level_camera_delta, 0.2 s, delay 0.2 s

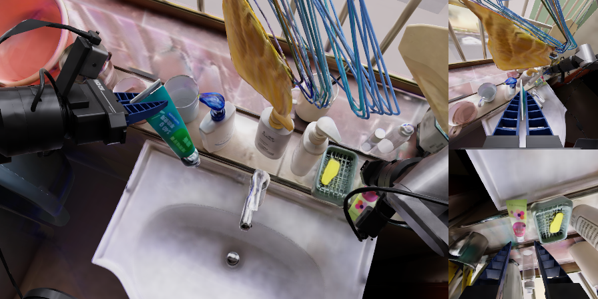R 328 779 198, 12 97 23, -82 -4 57, 48. L -106 542 269, 81 46 35, 54 -37 -75, 8. Camera 859, 0 94 33, 100 0 0

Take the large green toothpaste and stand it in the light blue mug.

R509503503500496496499 L500500500500500500492
